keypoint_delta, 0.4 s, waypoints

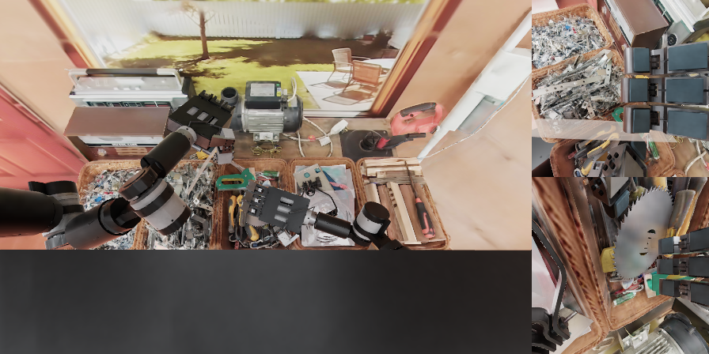R 14 802 273, 6 93 36, 55 27 -79, 75, tips -111 -55 138, -131 -138 137, -106 -158 137, -82 -178 129. L -134 593 373, -26 93 -27, -34 17 92, 0, tips -113 77 120, -78 72 104, -55 89 106, -34 108 99. Base. Head 0 63. Camera 864, 1 89 45, 100 -1 0

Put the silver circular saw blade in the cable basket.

R494501514503500499498498506t500500500i500500500m500499500r500500500 Lt500500500i500500500m500500500r500500500 B500500500
